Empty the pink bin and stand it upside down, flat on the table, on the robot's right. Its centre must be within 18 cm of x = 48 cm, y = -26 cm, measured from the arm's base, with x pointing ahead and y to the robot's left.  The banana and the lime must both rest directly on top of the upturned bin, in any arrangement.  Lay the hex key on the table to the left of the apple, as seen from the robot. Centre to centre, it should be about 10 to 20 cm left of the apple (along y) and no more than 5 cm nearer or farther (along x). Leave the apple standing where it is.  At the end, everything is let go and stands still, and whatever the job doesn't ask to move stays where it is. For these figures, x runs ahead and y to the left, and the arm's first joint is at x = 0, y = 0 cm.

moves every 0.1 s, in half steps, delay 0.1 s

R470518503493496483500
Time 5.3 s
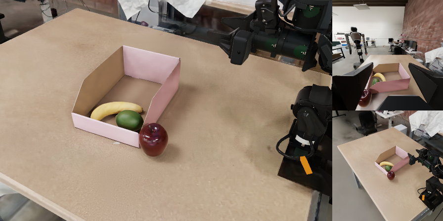C539 R527573411415503553553499585081

R439534506484494465500
R416546508479490452500
R409552509477490446500
R404556509476490444500
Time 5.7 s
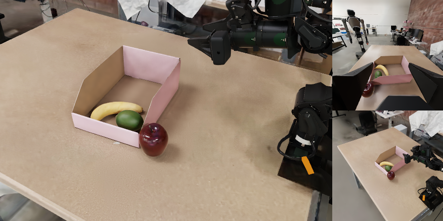C539 R512582413418536545547496588081

R404558509475490443500
R406552509476488444500
R409552509476488444500
R414550507477490446500
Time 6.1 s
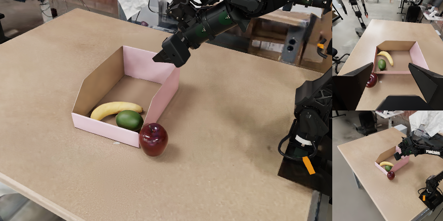C539 R492593415438572530537494592081

R420546508477492451500
R437534505485492463500
R454526504489494472500
R477514502494496486500
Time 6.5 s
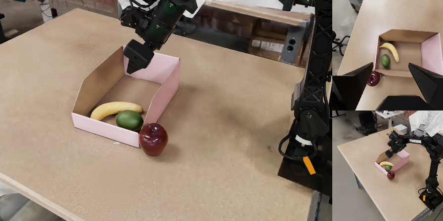C539 R479601416460590517531496595081

R493504501
hold
hold
hold
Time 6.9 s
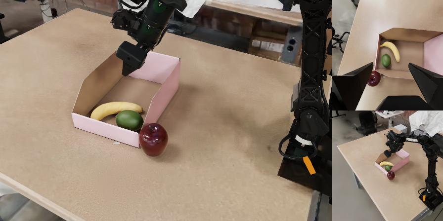C539 R478602416462591516530496595081

R496538503485494481500
R493574505467486463500
R490604502456480454500
R489616499454478453500
R487616491470486470500
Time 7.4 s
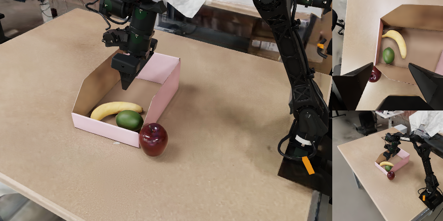C539 R475620417489599488520515597081

R491608482484492483500
R491592482494498495500
R493576483
R495554488
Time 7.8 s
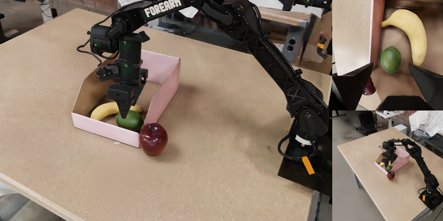C539 R475640414497598479518521596081

R495540491
R499520497
R500506500
hold
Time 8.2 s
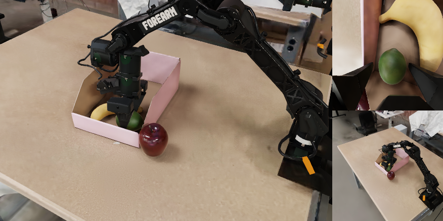C539 R474645412497598480518521596081

hold
hold
R500500500500500500460
R500500500500500500460
R498500499500500500469
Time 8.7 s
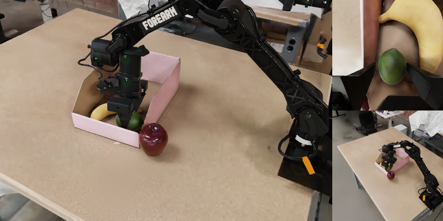C539 R474645412497598480518521596057

R500500500500500500481
R499502502500500500481
R502502501500500500481
hold
hold
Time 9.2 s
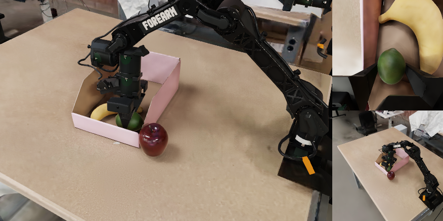C539 R474645412497598480518521596057

hold
hold
R502456505500508500490
R504410511499514502490
R510374521500520504490
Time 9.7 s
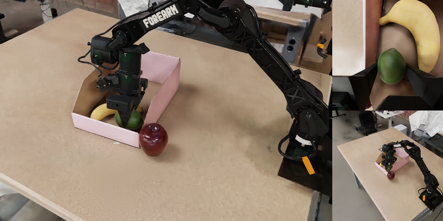C539 R474637413496598480523521595057

R521364526500524504490
R555390543501532503490
R584416555499536502490
R609460567500538500490
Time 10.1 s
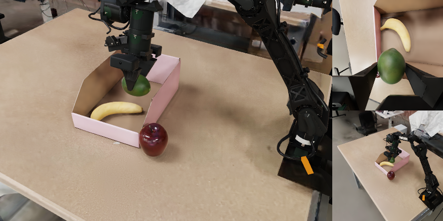C539 R484615422490598481541521589057

R618484572500538500490
R622500569500536500490
R623500572500536500490
R623500572500534500490
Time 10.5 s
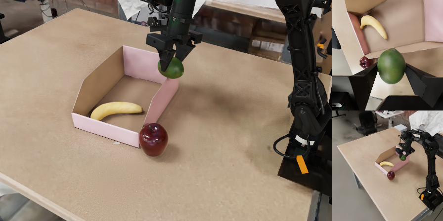C539 R508612436486598484563521575057

R623500572501534498490
R623502572501534498490
R624500570500536500490
R626500571500536500490
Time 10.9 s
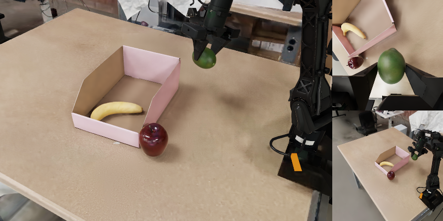C539 R533612450483598488579521557057

R624502570499536497490
R615528566498534499490
R608554562500534500490
R573592543500526500490
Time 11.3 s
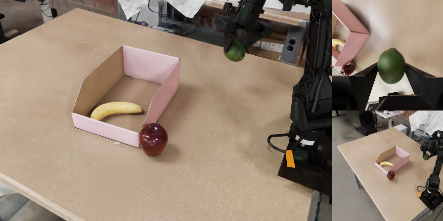C539 R556617464481598492591521536057

R539616524501520498490
R511614510500512500490
R504596504500510500490
R501568503
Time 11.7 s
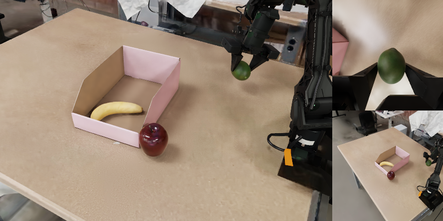C539 R561639467480598494594521526057

R499550502
R499524502
R499508502
R499500502
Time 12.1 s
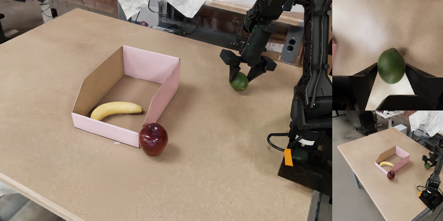C539 R561645466480598494594521526057

R502500501
hold
R499500502500502500521
R499500502500502500521
R499500502500500500517
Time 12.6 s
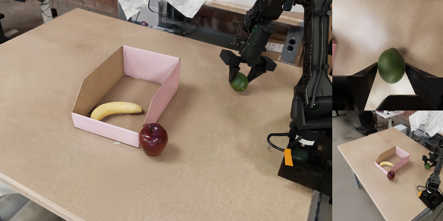C539 R561645466480598494595521525075

hold
hold
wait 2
R501458498
R501416498
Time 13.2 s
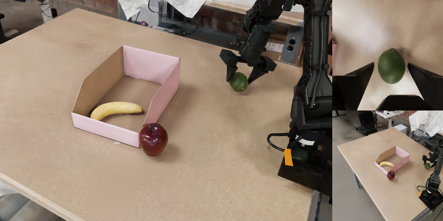C539 R561643467480598495595521525077

R501382498
R501370498
R500364500
R499364497
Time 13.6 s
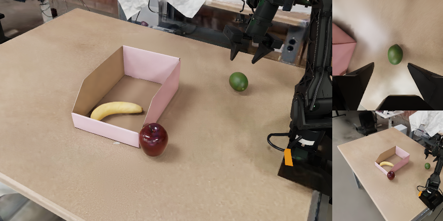C539 R561618467480598494595521525077

R498364495
R497364496502498501500
R455394482509476504500
R416426467514456507500
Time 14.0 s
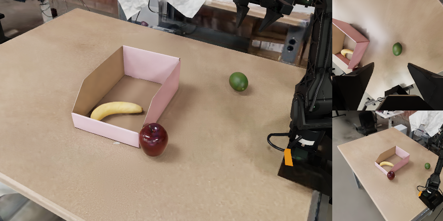C539 R559592466480598495593521529077

R384468459519442512500
R376488457522438513500
R375508456522436513500
R373516455522436513500
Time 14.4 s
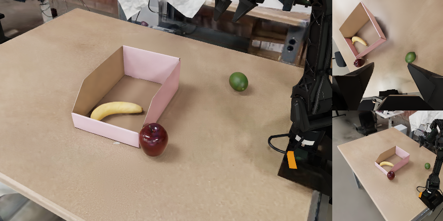C539 R534589457472596499570521568077

R377530455520438514500
R379538456520438514500
R383548458520440514500
R384558459518442513500
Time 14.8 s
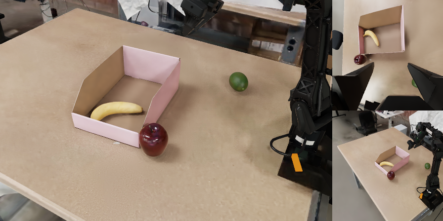C539 R510596448463593498532515593077

R388564460518444513500
R390568461518446513500
R394572461517448515500
R398572463515448514500
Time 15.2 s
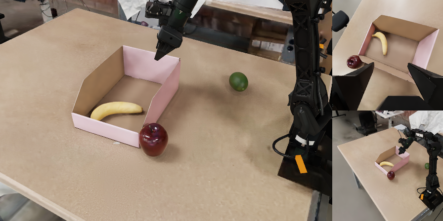C539 R488610439456589493494505600077

R413562468514456512500
R425550476513464511500
R459526489508480506500
R487508496504492502500
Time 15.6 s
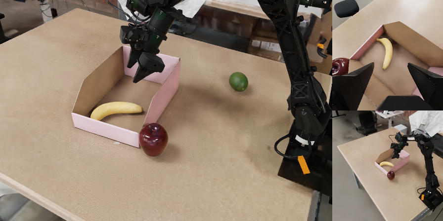C539 R475621434452587488469496595077

hold
hold
hold
R482534496500500500479
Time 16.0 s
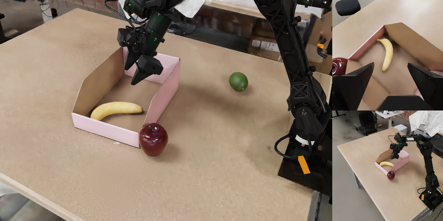C539 R475621434452587488468496595077

R462568490500498500479
R449590481498498499486
R449594481
R453580486
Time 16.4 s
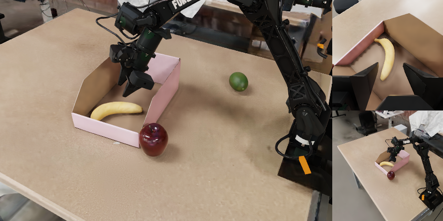C539 R466636431452587487468496595056

R461568488
R470548492
R479536494
R489518495
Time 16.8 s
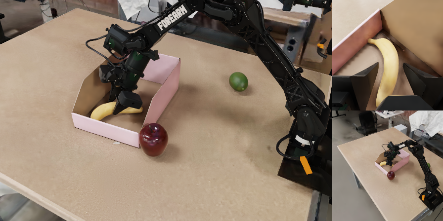C539 R460647429453587487467496594056

R498506499
hold
hold
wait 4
R500502500500500500460
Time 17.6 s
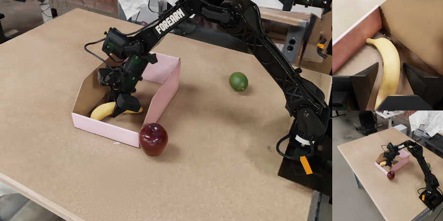C539 R460649428453587487468496595056

R497500501502500501460
R500500500500500500470
R500500500500500500479
R500502500500500500479
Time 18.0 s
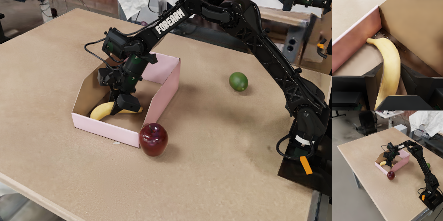C539 R460649429452587487468496595035

R500502500500500500479
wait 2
R504456500500512500490
R506412501499526502490
R526384506499540502490
R544378511499548502490
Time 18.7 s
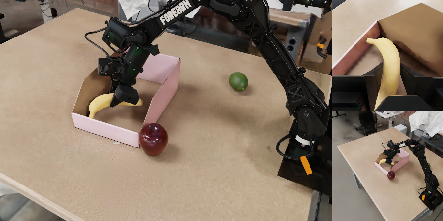C539 R462635429450587495482496598035

R579398521500556500490
R601420525500558500490
R622454529498554499490
R629474532497550501490
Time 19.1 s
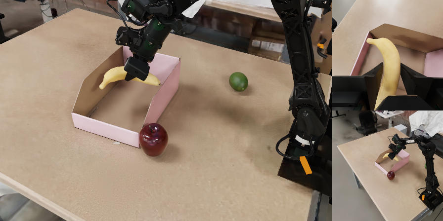C539 R480617434453587514521496598035

R635494533497548501490
R637500534500546500490
R635502533500544500490
R637502534500546500490
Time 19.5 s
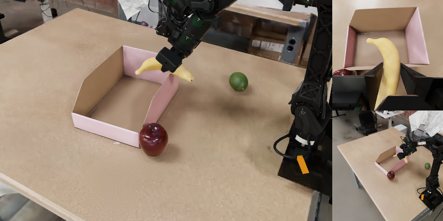C539 R507616440460587528550496586035

R637500534500546500490
R635500533500546500490
R635500533500544500490
R637500534498544499490
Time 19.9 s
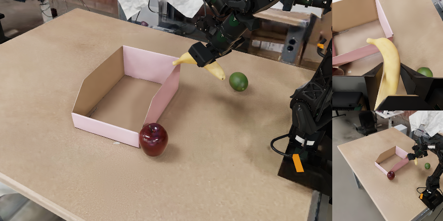C539 R533616447470587539575496566035

R636502532498544499490
R638500532500546500490
R636500532500544500490
R638498532500544500490
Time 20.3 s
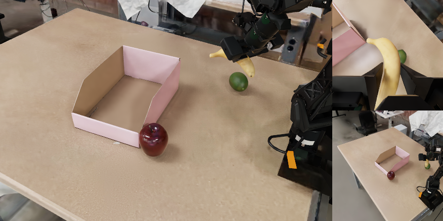C539 R561616454485587546592496539035

R636504532500544500490
R636512532500546500490
R626538529500548500490
R617558529502548501490
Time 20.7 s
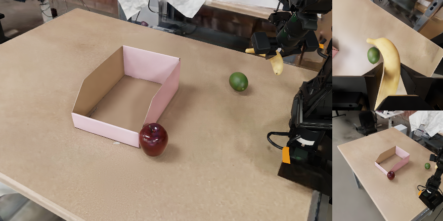C539 R587619460499588548600496509035

R590588522503542499490
R565604517503536499490
R534602508500526500490
R518588504500518500490
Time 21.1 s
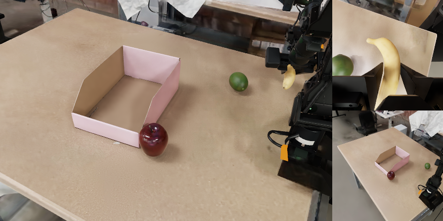C539 R601638464512587547598495483035

R506566501500512500490
R503548499502508501490
R499522502
R500508500
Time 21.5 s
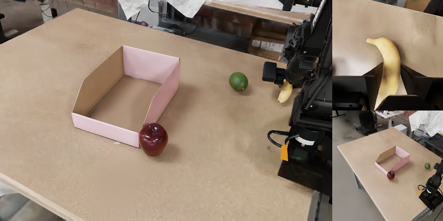C539 R601648464515587547597496477035

hold
hold
R499498502500500500522
R499500502500500500522
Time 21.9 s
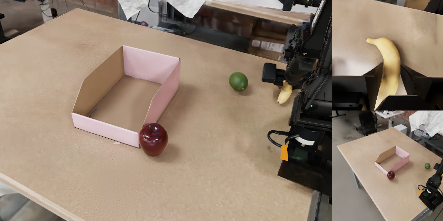C539 R601648463515587547597496477037

R502500501500500500518
hold
hold
hold
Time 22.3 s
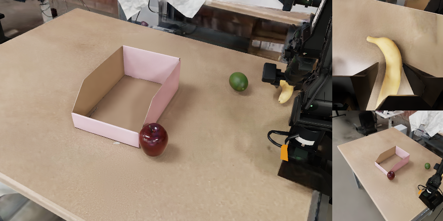C539 R602648463515587547597496477055

hold
R500456500498484495500
R498412499496468489500
R496378498497454483500
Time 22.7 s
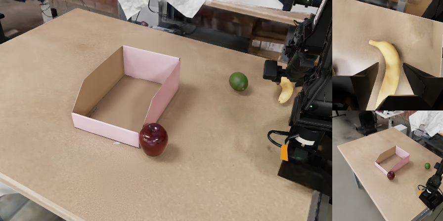C539 R602640464513587547599492487055

R494368495497448483500
R479364494500436478500
R461370489500426473500
R436394482503418472500
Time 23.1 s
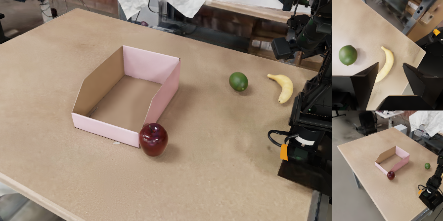C539 R598614463504586551593478529055

R420416476503414470500
R404446473506412470500
R394464470508414470500
R383484467508414470500
